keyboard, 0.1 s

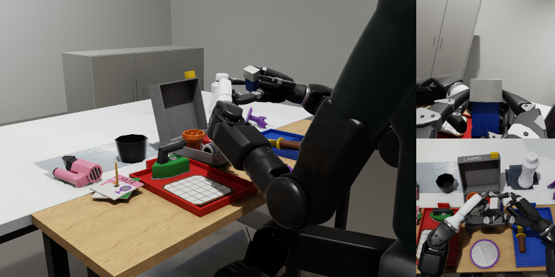R 110 130 960, -69 -22 -69, -64 -26 72, 33, tips 21 67 204, 17 121 202, 3 69 135, -20 76 137, -43 84 138. L 110 165 971, 78 -14 61, -63 -25 74, 44, tips 5 83 186, 9 146 182, 20 97 133, 42 104 129, 65 111 125. Camera 349, 0 29 96, 100 0 0

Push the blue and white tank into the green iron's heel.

R> x33 L> a2 w1 q1 z5
